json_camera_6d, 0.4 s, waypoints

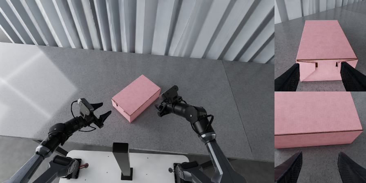R 120 59 759, -48 -11 87, 78 -51 36, 50. L -163 87 752, 67 -39 64, 70 60 -37, 59. Camera 834, 3 -56 -83
{"right": {"position": [0.120, 0.059, 0.759], "rotation": [-0.411, -0.851, -0.327, 0.777, -0.515, 0.362], "gripper": 0.050}, "left": {"position": [-0.163, 0.087, 0.752], "rotation": [0.239, -0.698, -0.676, 0.704, 0.603, -0.374], "gripper": 0.059}}

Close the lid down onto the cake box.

{"right": {"position": [0.120, 0.060, 0.759], "rotation": [-0.413, -0.852, -0.322, 0.776, -0.515, 0.364], "gripper": 0.050}, "left": {"position": [-0.163, 0.089, 0.756], "rotation": [0.253, -0.702, -0.666, 0.705, 0.605, -0.371], "gripper": 0.060}}
